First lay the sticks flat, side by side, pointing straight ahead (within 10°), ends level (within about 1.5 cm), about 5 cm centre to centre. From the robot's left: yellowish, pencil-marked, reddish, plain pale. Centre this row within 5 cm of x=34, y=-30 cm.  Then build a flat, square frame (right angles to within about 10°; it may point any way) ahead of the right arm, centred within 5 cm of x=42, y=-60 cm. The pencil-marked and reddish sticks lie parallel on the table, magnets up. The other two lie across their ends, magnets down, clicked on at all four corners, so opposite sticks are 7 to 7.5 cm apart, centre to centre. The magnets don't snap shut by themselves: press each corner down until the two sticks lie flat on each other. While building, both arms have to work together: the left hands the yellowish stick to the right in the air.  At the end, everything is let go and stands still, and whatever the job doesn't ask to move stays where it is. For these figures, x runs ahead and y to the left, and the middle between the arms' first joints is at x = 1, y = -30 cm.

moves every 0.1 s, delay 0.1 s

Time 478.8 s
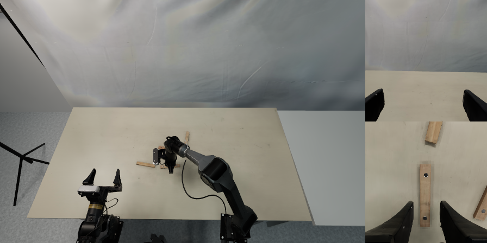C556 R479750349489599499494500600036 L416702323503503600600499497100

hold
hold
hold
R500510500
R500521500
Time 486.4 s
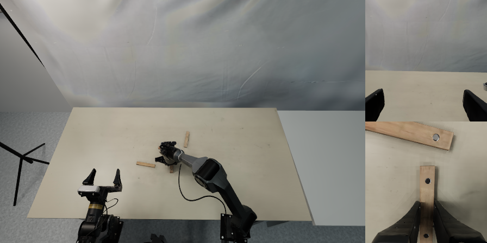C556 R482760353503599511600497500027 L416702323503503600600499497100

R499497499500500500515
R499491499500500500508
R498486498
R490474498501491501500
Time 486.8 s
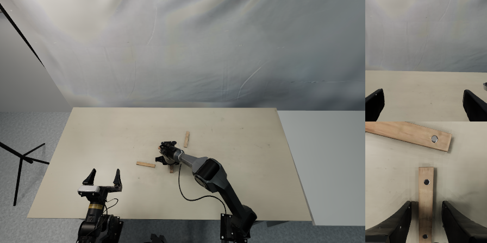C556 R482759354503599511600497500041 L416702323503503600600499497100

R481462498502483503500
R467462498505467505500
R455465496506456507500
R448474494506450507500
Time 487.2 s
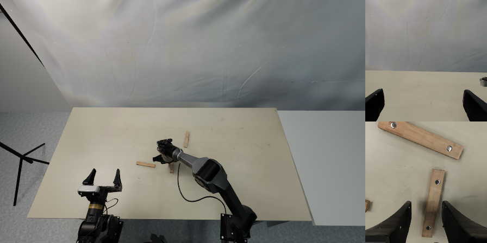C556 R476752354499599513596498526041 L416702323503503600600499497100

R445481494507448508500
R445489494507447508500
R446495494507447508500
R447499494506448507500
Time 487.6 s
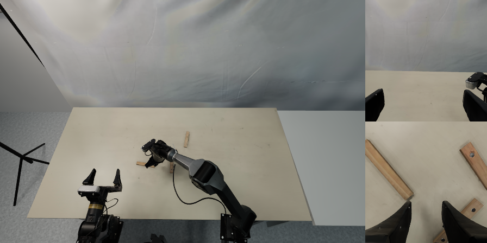C556 R460751353484598513567501575041 L416702323503503600600499497100

R447502493506449508500
R459509493505460506500
R470514492503470505500
R483514494502483503500
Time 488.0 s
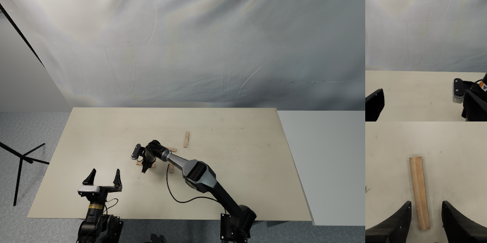C556 R447757352474596507526500597041 L416702323503503600600499497100

R489510496501491503500
R491502498501496504500
R492502498501498503500
R494502497
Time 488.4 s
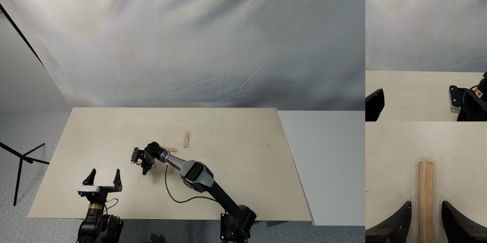C556 R446759351472596506519500598041 L416702323503503600600499497100

R496502496
R496501497
R496501497
R497502497
R497502497
R497501497
R497501497
R497501497500499502466
R497500497500499501466
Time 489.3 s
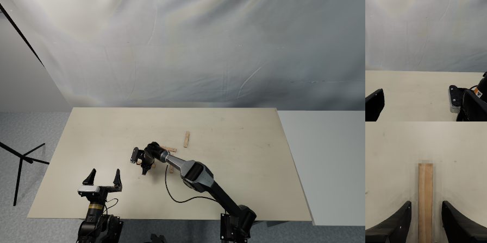C556 R445759351471596506519500598028 L416702323503503600600499497100

R497500497500499501480
R499500498500499501492
R499494498499499501492
R499489498499499500492
R505479498499509500490
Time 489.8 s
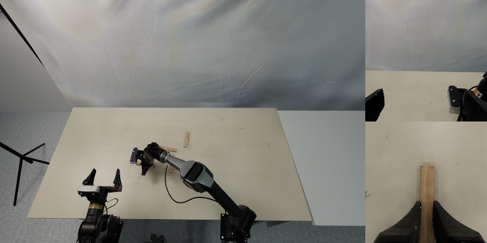C556 R445759351471596505519500598017 L416702323503503600600499497100

R511469499500519501490
R520468500500534501490
R523467503502543502490
R523473504503548503490
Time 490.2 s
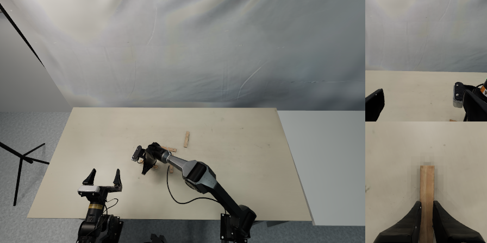C556 R452755351478597512548500588017 L416702323503503600600499497100

R524478503503550503490
R525483503503550503490
R526486502503550503490
R526491502502549503490
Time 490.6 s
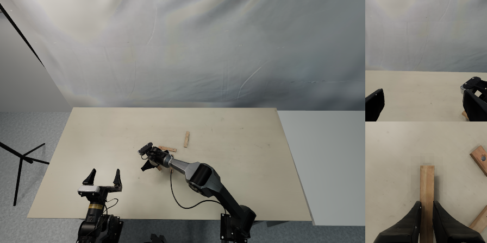C556 R461753352490596525587496549017 L416702323503503600600499497100

R527495501502548502490
R521503500501537501490
R515509500501527501490
R507512499501514501490
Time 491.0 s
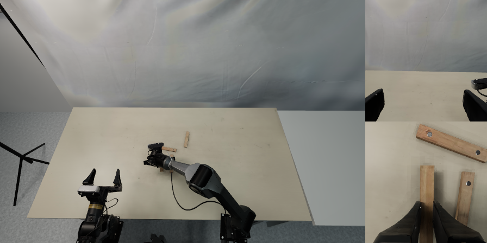C556 R469756353503596529600496502017 L416702323503503600600499497100

R504513497501506500490
R500508498
R497504498
R497500498
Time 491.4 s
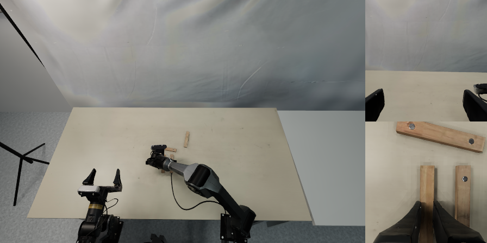C556 R470759353505595530600496499017 L416702323503503600600499497100

R498500497
R498500498
R498500498
R498500497
R498500497
R498500498
R498500498
R498500498
R497500497
R498500497
R499500499500499501514
R500500500500499501510
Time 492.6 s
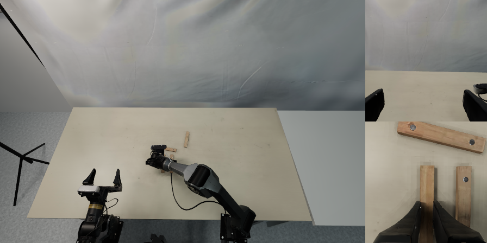C556 R470759353504595530600496499019 L416702323503503600600499497100

R500498500500499501522
R500497498499499501515
R499492498499499501508
R499487498
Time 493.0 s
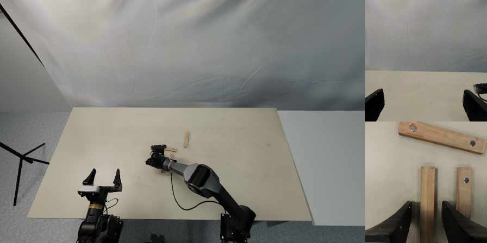C556 R470759353504595530600496499041 L416702323503503600600499497100

R500477503499491501500
R501467508499483501500
R502466518500469501500
R504469525501459502500
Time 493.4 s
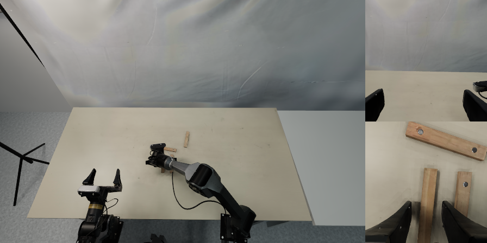C556 R470755355500596528599496515041 L416702323503503600600499497100

R505478528501452502500
R503484529501449503500
R502487528501448503500
R500488528502447504500
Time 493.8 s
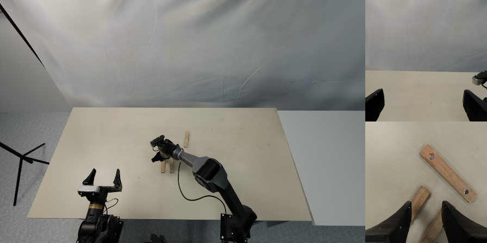C556 R473752364485597521577498563041 L416702323503503600600499497100

R500494528502449504500
R502500525501450503500
R501507518500461503500
R500511511500470503500
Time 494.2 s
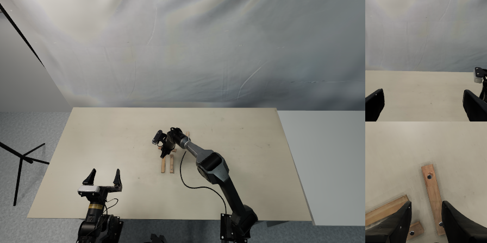C556 R475755374473596510534500594041 L416702323503503600600499497100

R498510504500483502500
R496508501500491502500
R496502500500496502500
R496500500
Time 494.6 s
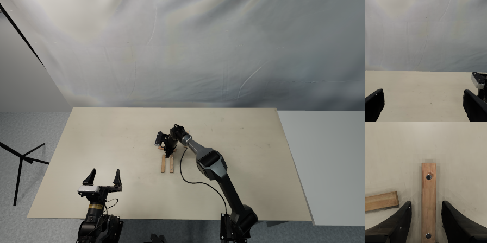C556 R475759375472596505521501598041 L416702323503503600600499497100

R497500500
R497500500
R497500500
R497500500
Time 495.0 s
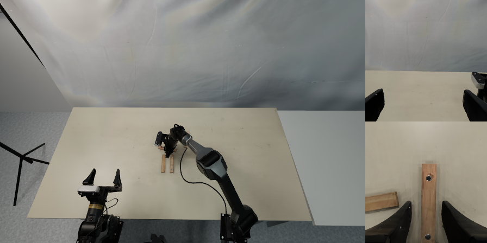C556 R475759375471596505521501598041 L416702323503503600600499497100

R497500500
R498500500
hold
hold
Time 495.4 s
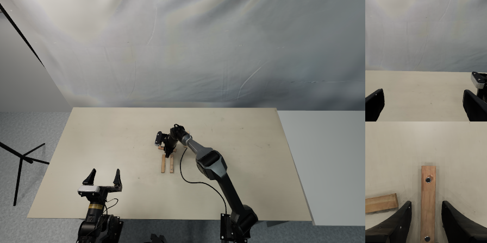C556 R474759375470595505520501598041 L416702323503503600600499497100

hold
R499500499500500501467
R499500499500500501467
R500500498500500500480
R500500497499500499492
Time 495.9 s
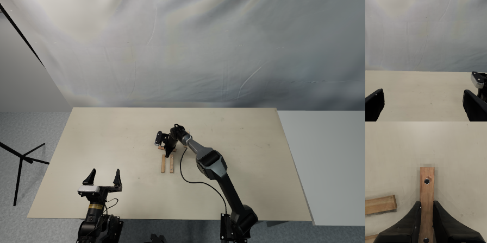C556 R474759376469595506521501598017 L416702323503503600600499497100

R500494497499500500492
R500489497499500500492
R505478492499509499490
R510467487500519500490
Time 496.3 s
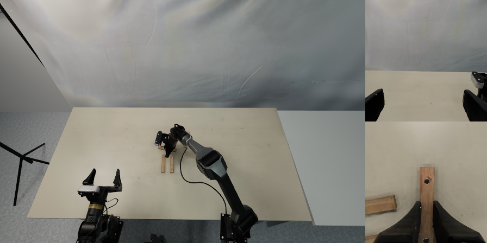C556 R474759375470595506522501598017 L416702323503503600600499497100

R517465480500534500490
R519466478503543501490
R520473477504548501490
R522479477504550501490
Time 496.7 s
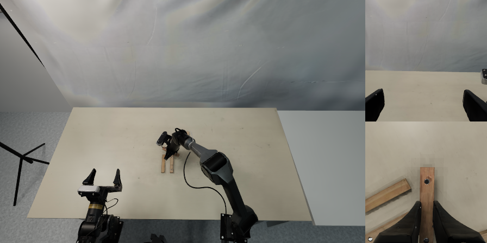C556 R482753366478596515560502580017 L416702323503503600600499497100

R523484478504551501490
R523487478504551501490
R523493478504550502490
R522498478504548502490
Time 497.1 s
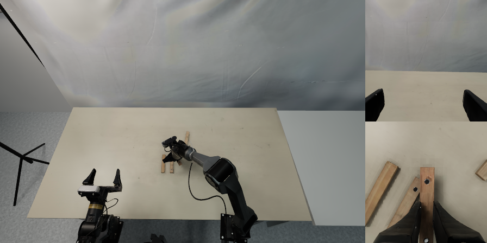C556 R490753357493597525594497535017 L416702323503503600600499497100

R517505484504537502490
R511510490504526502490
R505509497504513501490
R501509501503506501490
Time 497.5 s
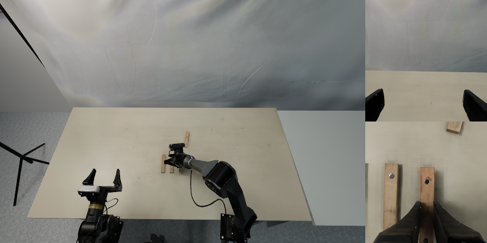C556 R494757352503596529600497501017 L416702323503503600600499497100

R500507501
R499504501
hold
hold
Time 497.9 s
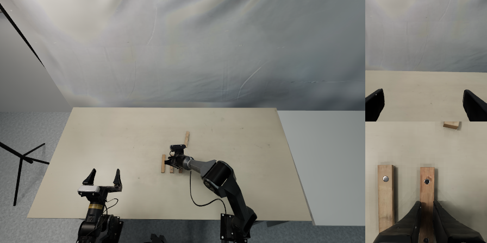C556 R494759353502595530600498499017 L416702323503503600600499497100

hold
hold
hold
hold
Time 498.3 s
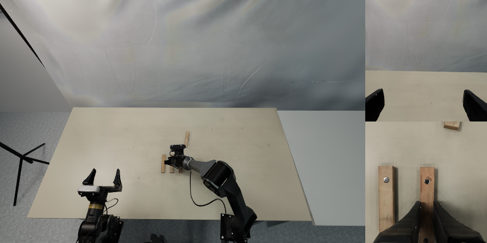C556 R494760353502595531600498499017 L416702323503503600600499497100

hold
hold
hold
R501499500500500500514
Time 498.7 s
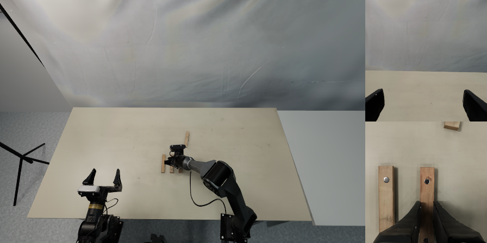C556 R494760353502595531600498500017 L416702323503503600600499497100

R500499500500500500510
R500498500500500500522
R499496500500500500515
R499491500500500500508
